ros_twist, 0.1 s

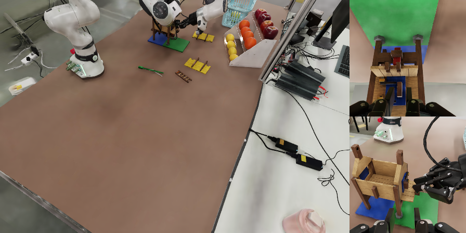R 325 -122 233, -25 76 -60, 94 33 2, 30. L 317 13 155, -81 -6 -59, 6 -100 2, 22. Camera 861 -1141 862, -23 53 -82, 88 47 6

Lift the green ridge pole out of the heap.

right_twist: {linear: {x: 0.000, y: 0.000, z: 0.000}, angular: {x: 0.00, y: 0.00, z: 0.00}}
right_gripper: {position: 0.030}
left_twist: {linear: {x: -0.003, y: 0.000, z: -0.004}, angular: {x: 0.00, y: 0.00, z: 0.00}}
left_gripper: {position: 0.022}
